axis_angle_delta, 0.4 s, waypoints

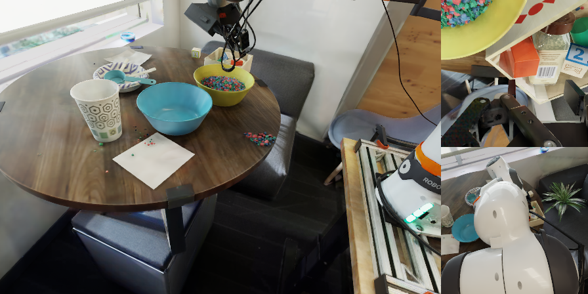R 561 -245 96, -24 -40 -89, 79 -61 6, 59. Camera 372 517 365, 19 -72 -67, -93 -34 10

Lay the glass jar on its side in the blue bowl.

position: -0.5 -1.3 -0.7; rotation: 0.71 -0.55 -0.44 27.8; gripper: 5.8
